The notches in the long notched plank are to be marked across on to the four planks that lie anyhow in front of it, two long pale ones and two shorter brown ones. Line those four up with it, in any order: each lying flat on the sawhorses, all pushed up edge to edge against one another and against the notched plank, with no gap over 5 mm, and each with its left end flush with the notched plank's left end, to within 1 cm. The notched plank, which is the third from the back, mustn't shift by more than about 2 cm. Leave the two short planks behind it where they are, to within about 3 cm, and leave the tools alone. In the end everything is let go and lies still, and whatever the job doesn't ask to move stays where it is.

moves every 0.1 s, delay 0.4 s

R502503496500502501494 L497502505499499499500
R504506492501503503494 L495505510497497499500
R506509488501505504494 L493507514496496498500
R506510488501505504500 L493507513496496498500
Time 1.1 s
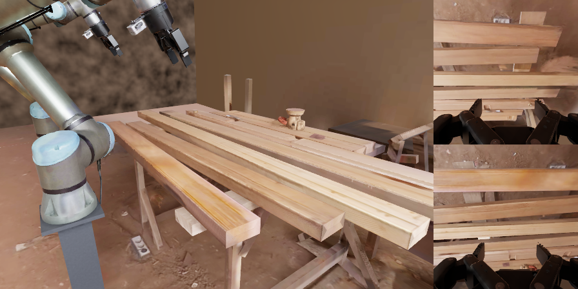C520 R473516464540588526448498585087 L376513616543586527444502583087

R506508488501505503500 L493506513497497498500
R506509487501505503500 L493506514497497499500
R506509487501505504500 L493507514496496499500
R505508491500503503500 L495505511497497499500
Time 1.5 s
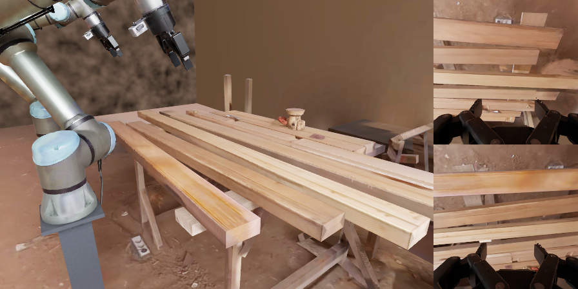C520 R474518461538589526451496587081 L374515619543587525441506581087

R505508491501503503493 L495505510497497498500
R505507490501504503493 L495505511497497498500
R506509488501505504494 L493507514496496498500
R506509488501505504500 L493507514496496498500
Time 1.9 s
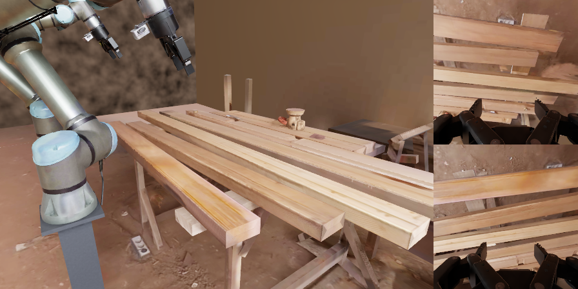C520 R476521456536590524457493590081 L371517624544587523437511577087

R506508488501505503500 L493507514497497498500
R506509488501505503500 L493507513497496498500
R506510488501505504500 L493507514497497499500
R505507490500504503500 L494505510497497499500
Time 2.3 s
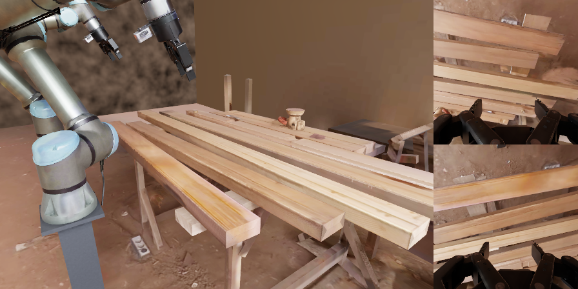C520 R478524453534591524461491592074 L369519628545587522435515574087

R505507490500504503493 L494505511497497499500
R505506490500504503493 L495504511497497498500
R507508488501504503494 L493506514496496498500
R507508488501505503500 L493505514496497498500
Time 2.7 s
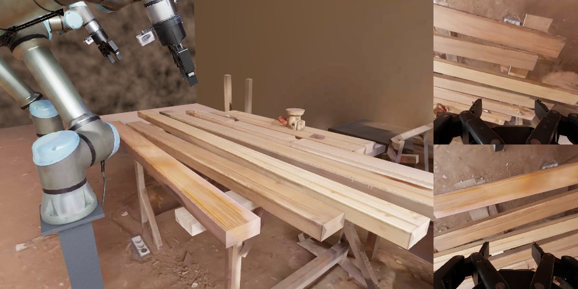C520 R480527449531592523467488594074 L367521633545587520432519571087

R506509488501505503500 L493505514497496498500
R506510488501505504500 L493505514497496498500
R506509488501505504500 L493506514497496498500
R505507491501504503500 L495505511497497499500
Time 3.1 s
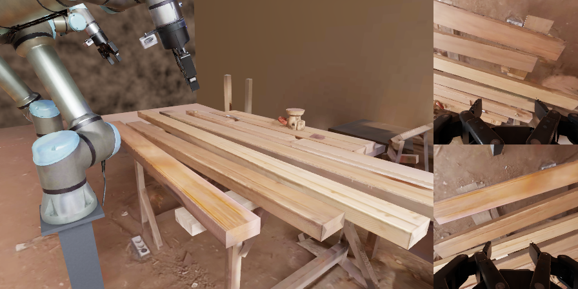C520 R482529445529593522472486595067 L364523637546587518430524567087

R505506490501504503493 L495504511497498499500
R505507489501504503493 L495504511497497498500
R506508488501504503494 L493506514496496498500
R506508488500505503500 L493506514497496498500
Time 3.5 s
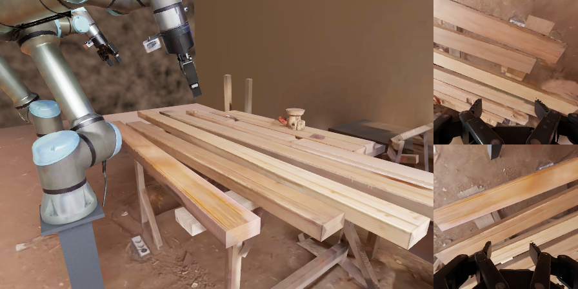C520 R484533441526594521479484596067 L362526642547587517427528563087

R507508488500505503500 L493506514496496498500
R507509487501505504500 L493506514497497498500
R507508487501504503500 L493505514497496498500
R505506490501504503500 L494504511498497499500
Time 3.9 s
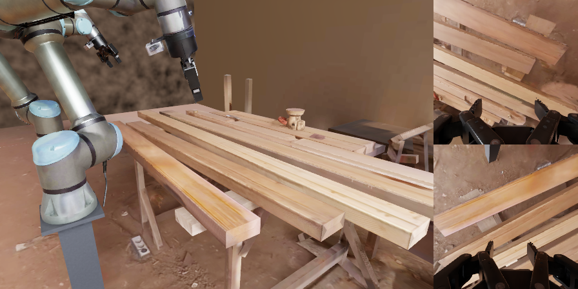C520 R485535437524595521484482597060 L360528646548586515425532558087

R504506491500504503494 L495504511497497499500
R505506490501504503494 L495504512497497498500
R506508488501504503494 L493506514496497498500
R507508488501505503500 L492505514497496498500
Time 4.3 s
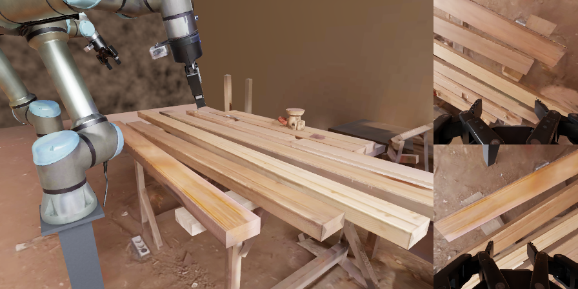C520 R487539433521596521491481598060 L357530651550586514423536553087

R506508488501505503500 L493506514496497498500
R507508487500505503500 L493506514497496498500
R506508487501505503500 L493506514496496498500
R505506490500504503500 L495504511498497499500
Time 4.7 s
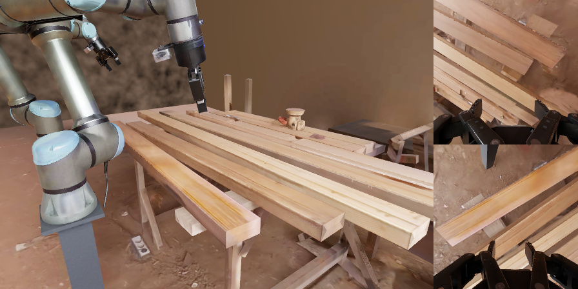C520 R489541430518596521496479598054 L355532655551585512422539549087

R505506490501504503493 L495504511497497499500
R506506490500504503493 L494504511497497498500
R506508488501505503494 L492505514496496498500
R506508488501505503500 L493506514497496498500
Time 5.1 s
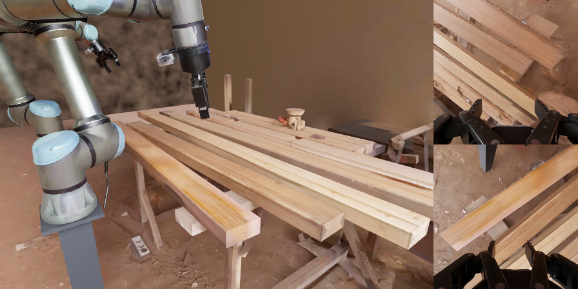C520 R491544425515597521503478598054 L353534660552585510421543543087

R506508487501505504500 L493506514497497498500
R507508488501504504500 L493506514497496498500
R506508487500505504500 L492506515496497498500
R505506491500504502500 L495504511497497499500
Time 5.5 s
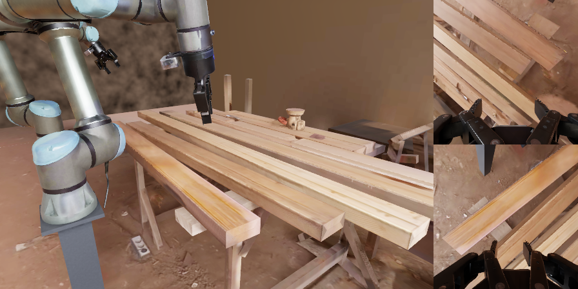C520 R492547422513597521508478597047 L351536663553584509420546538087

R505506490500504502493 L494504511497497499500
R506506490501504502493 L495505511497497499500
R507508487501505504494 L493506514497496498500
R507508487501505504500 L493506514496496498500
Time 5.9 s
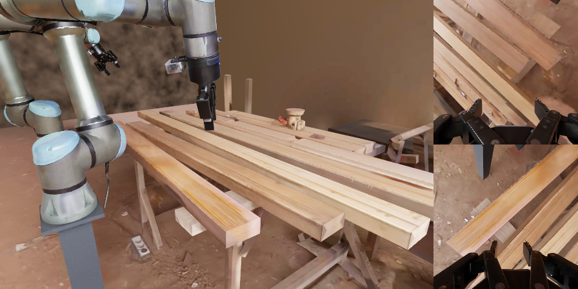C520 R494550418509597521516477596047 L348538669555583507420550532087

R506508487501504504500 L492505514497496498500
R506509488501505503500 L493506515496496498500
R506508488501505503500 L493506514497497498500
R505506491500504502500 L495505511497497498500
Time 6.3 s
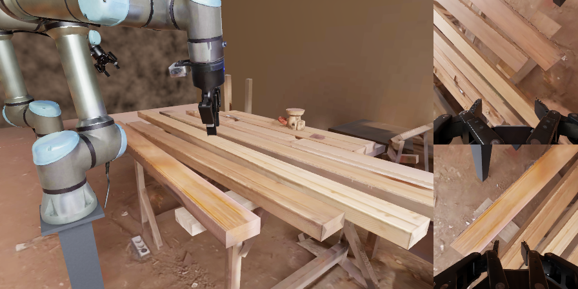C520 R496552415507597522521477595040 L346540672556583507419552528087

R505506490500503503494 L494505511497497499500
R505507490500504503494 L494505512497497498500
R506509487501505504494 L493506514497496498500
R506508487501505503500 L493506514496496498500
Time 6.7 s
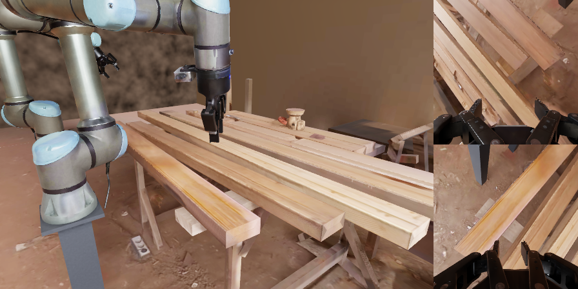C520 R498555410505597523527477593040 L344542677557582506419555522087

R507508487501505503500 L493506514496496499500
R506508488501505503500 L492505515496497498500
R506508488501505504500 L492506514497497498500
R505506490500503503500 L494504511497497498500
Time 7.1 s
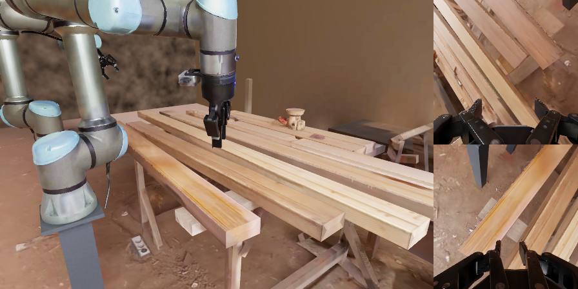C520 R500558407502597524532477592034 L342544681559581505420558516087

R505506490500503503493 L495505510497497499500
R505507490501504503493 L494505511497497499500
R507509487501505503494 L493507514497496498500
R506509488501505503500 L492506514497496498500
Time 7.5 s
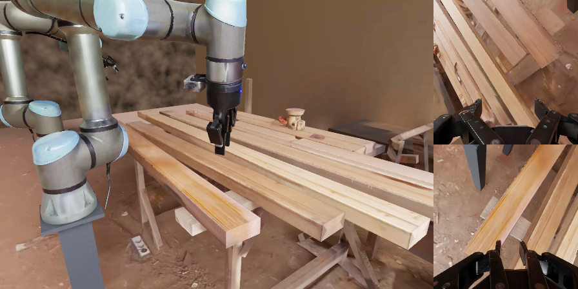C520 R502561403499597525539477589034 L339546686560580503420560510087

R506508488501505503500 L493506515496496498500
R506508487501505504500 L492506515496496498500
R506508487501505504500 L493506514496496498500
R505507490500504503500 L494505510498497499500
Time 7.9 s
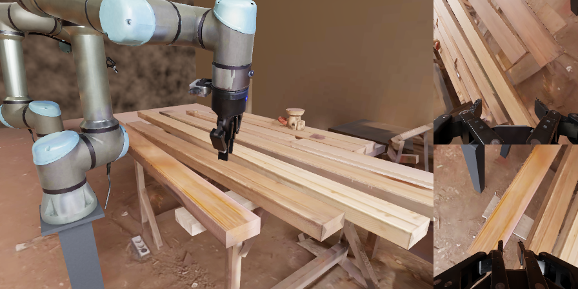C520 R504564399497597526544478587027 L337549691562579503421562503087

R505507491500504502493 L495504511498497499500
R505507490500504503493 L494505512497497498500
R507508487501504503494 L492506515496496498500
R506508487501505504500 L492507514496497498500
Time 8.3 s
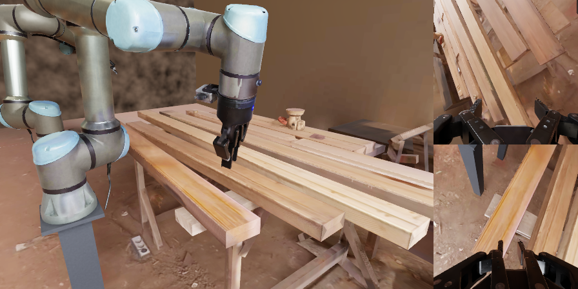C520 R505567395494596527550479584027 L334551696563577502423563497087

R506509488501505504500 L492507514496496499500
R506509488501505504500 L493506514496496498500
R506509488501504503500 L493506514496496498500
R505506490501504502500 L494505511498497498500
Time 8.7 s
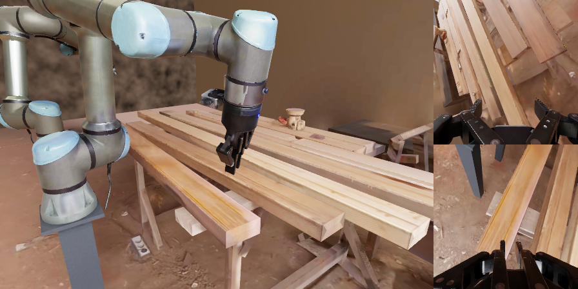C520 R507569391492596528554480582020 L332553699565576502424564492087

R505506490500504503493 L494505511498497499500
R505507490501504503493 L494505512497497499500
R506509488501504504494 L493506514496497498500
R506509488501505503500 L492506514496496498500
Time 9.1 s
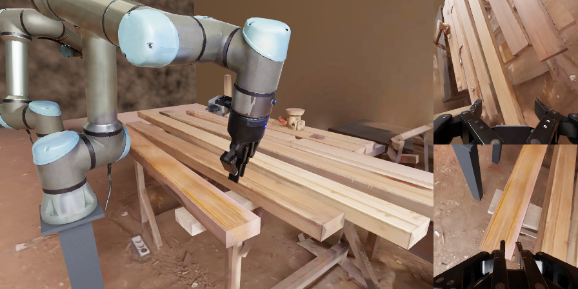C520 R509572387490595530560482578020 L330555704566575501426565486087

R507509488500505504500 L492507514496496498500
R506509487500505504500 L492507514496496498500
R506509487501505504500 L493507514496497498500
R504507490501504502500 L494505511498497499500
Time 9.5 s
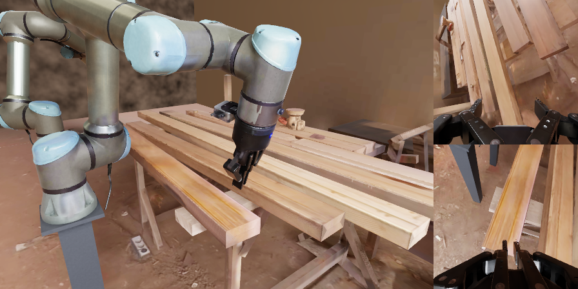C520 R511575384488594532564483575013 L328557708567574501428566480087

R504507491501504502494 L495505511498497499500
R505507490501504503494 L494505512497497498500
R507509488501505504494 L493506514496496498500
R506509488501505504500 L492506514496496498500
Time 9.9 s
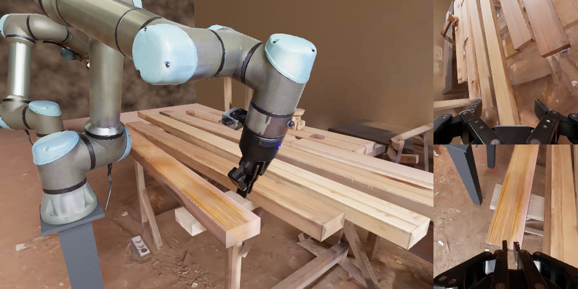C520 R513578380485593533569486571013 L325559713569572500430567474087

R506509488500505503500 L492507514496496498500
R506508487501504503500 L492507514496496498500
R506508488501504503500 L493506513497496498500
R505507490501503503500 L494505510498497499500
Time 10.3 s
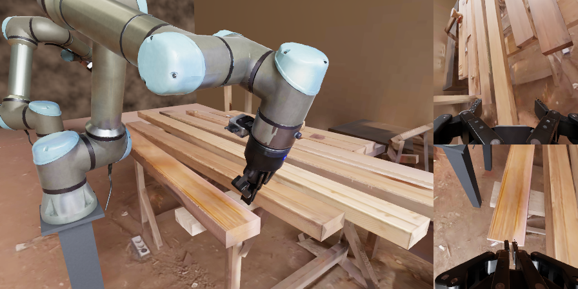C520 R515581376484592535574488566007 L323561718570571501433567468087

R504507492500504503493 L495504510498498499500
R504506492500503503493 L495504510497498499500
R504506492500504502494 L495504510497498499500
R503505492501503502500 L495504509498498499500
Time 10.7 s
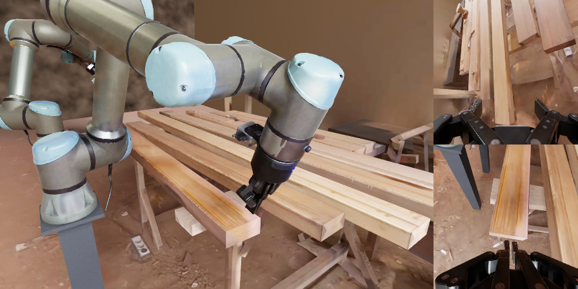C520 R516584372482591537577490563007 L321563722572570501436567463087

R503505493501503502500 L496504508498498499500
R503504493 L496504507498498499500
R503504494500502502500 L496503506498498499500
R502504495 L496503505
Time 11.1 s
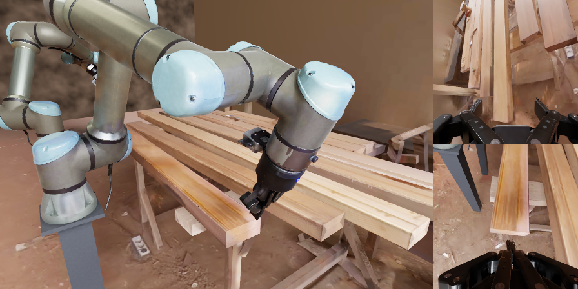C520 R518586369481591538580492560000 L319564725572569500437566459087

R502504495500502501500 L497502505499498499500
R502503496500502501500 L497502505
R503503495 L498502505
R503503496 L498502505499499500500
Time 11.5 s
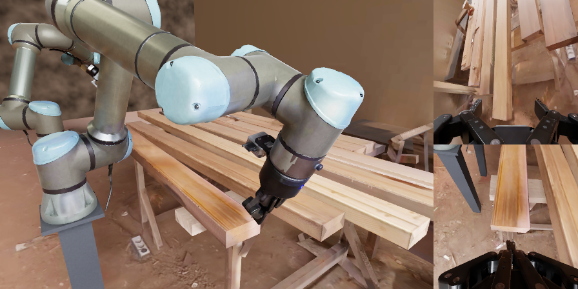C520 R519587367480590539582494557000 L318566728573568500439566456087

R502503497501501501500 L498502504
R501502497 L498502503
R501502497 L498502503499499499500
R501502497500501501500 L498502503
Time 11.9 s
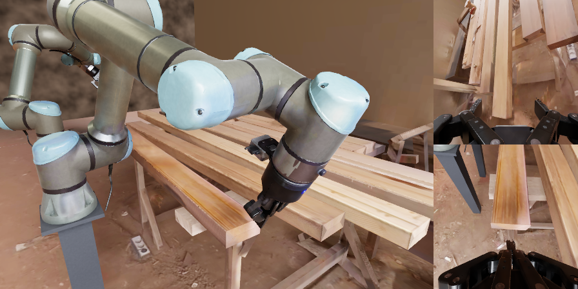C520 R519588366480590540583494556000 L317566729574568501440566454087

R502502497 L498501503
R501502497 L498501503
R501502497 L498501503
R501502497500501501500 L498502503499499500500
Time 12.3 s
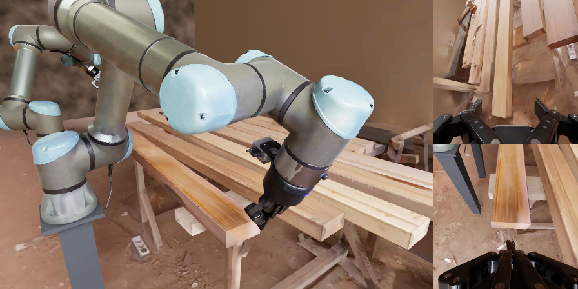C520 R519589365479589541583494555000 L317567730574567501441566453087

R502502497 L498502502
R501502498 L498502503
R501502498500501500500 L498501503
R501502497 L498502503499499499500
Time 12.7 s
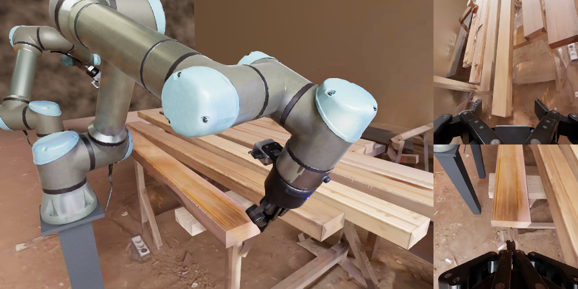C520 R520589364479589541584495554000 L316567731574567501441566452087

R501502497 L499501502
R501501499
R501500499
hold
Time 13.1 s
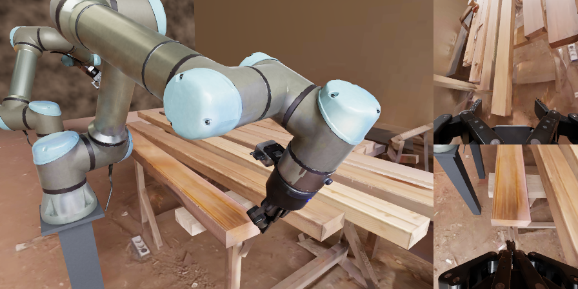C520 R520590364479589541584495554000 L316568732574567501442565451087

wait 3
R498505503
R496510506
R495514509
R496512509
R496511509
R496511509
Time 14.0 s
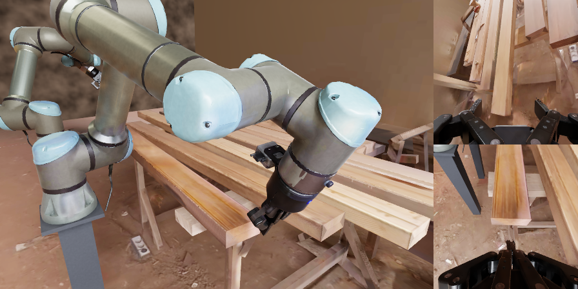C520 R520591364479589541585496553000 L316568732575566501443565450087

R496511509
R496511508
R496512507
R496512507
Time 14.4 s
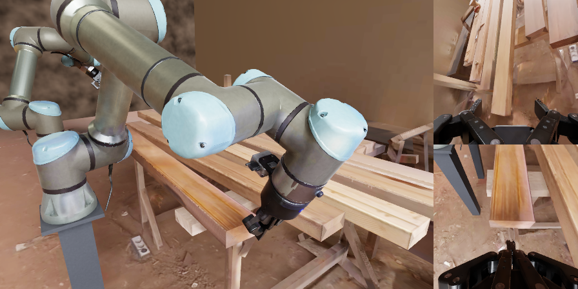C520 R518596367479588541585496553000 L316568732575566501443565450087

R497513507
R497513508
R497513507
R496513507
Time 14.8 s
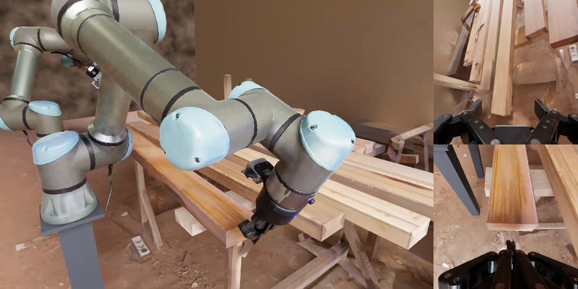C520 R517602370479589541585496553000 L316568732575566501443565450087

R496514507
R496515508
R496516508
R496515507
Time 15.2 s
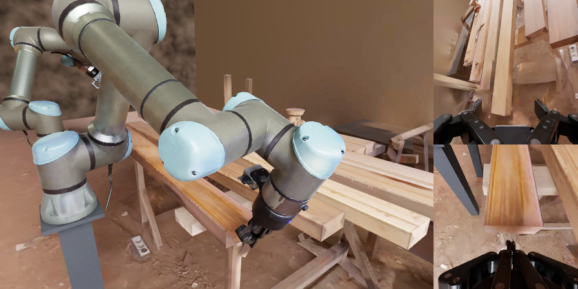C520 R516606372479589541585495553000 L316568732575566501443565450087

R496515507
R496515508
R497515508
R497509506
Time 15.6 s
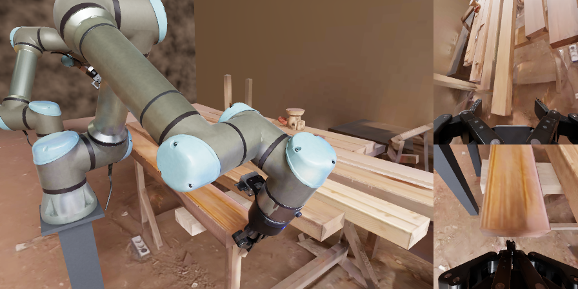C520 R515611374479589541585495553000 L316568732575566501443565450087

R497503504
R497498504
R498496504
R499495504
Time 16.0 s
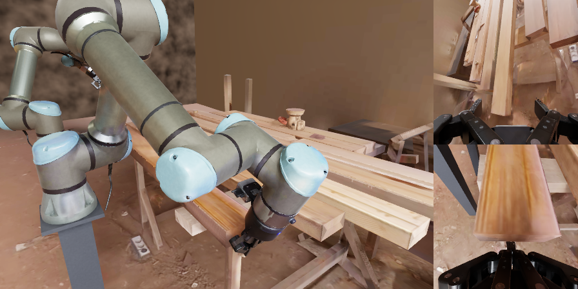C520 R513616377479589541585495553000 L316568732575566501443565450087

R498495503
R498495504
R497494504
R498494505
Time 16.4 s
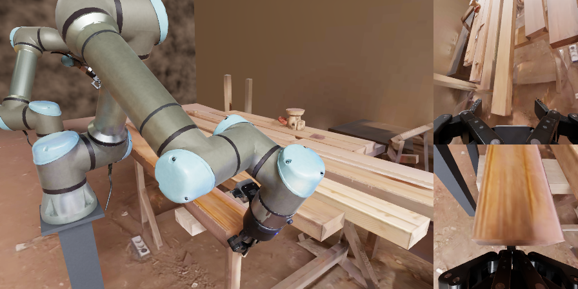C520 R513616378479589541585496553000 L316568732575566501443565450087

R497494504
R497495505
R497495505
R498496505
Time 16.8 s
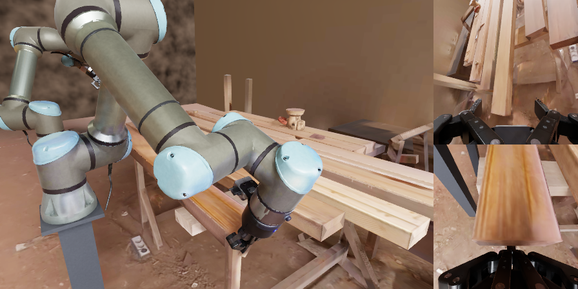C520 R512615379479589541585496553000 L316568732575566501443565450087

R499496505
R499497506
R499497507
R498498509
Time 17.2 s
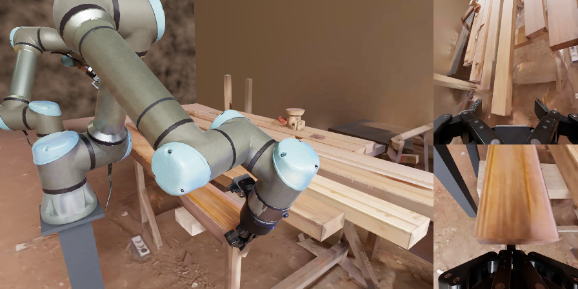C520 R511614380479589541585496553000 L316568732575566501443565450087

R498498510
R497498511
R497498512
R497498512
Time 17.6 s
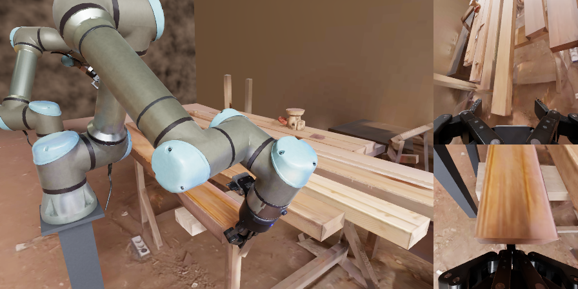C520 R511614382479589541585496553000 L316568732575566501443565450087

R498497512
R498497511
R497497512
R497498511
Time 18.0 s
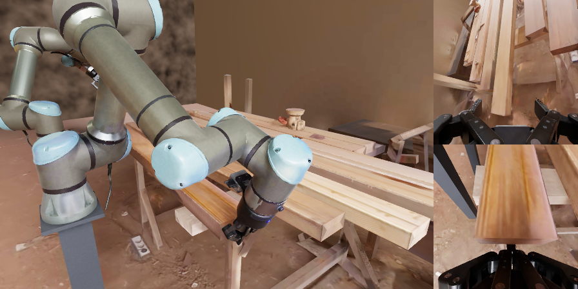C520 R510614385479589541585496553000 L316568732575566501443565450087

R497498512
R498498511
R497498512
R497498511
